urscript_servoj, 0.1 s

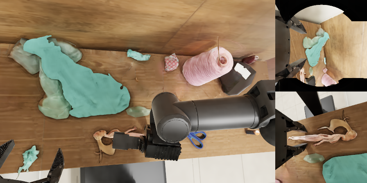R joints -73 -7 104 -93 -126 77 -57, 233 -2 16, -1 -14 -99, 99 -14 1, 53. L joints 56 7 46 -159 24 49 -35, 256 334 184, 77 -22 -60, -24 -97 4, 108. Camera 305 200 702, 15 -24 -96, -3 -97 24
servoj([-1.2699, -0.1188, 1.8122, -1.6268, -2.1941, 1.3448, -0.9863]) # right
rq_move(130) # right
servoj([0.9820, 0.1157, 0.8015, -2.7790, 0.4160, 0.8517, -0.6102]) # left
rq_move(0) # left

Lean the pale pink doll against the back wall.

servoj([-1.2714, -0.1180, 1.8133, -1.6317, -2.1940, 1.3437, -0.9878]) # right
rq_move(137) # right
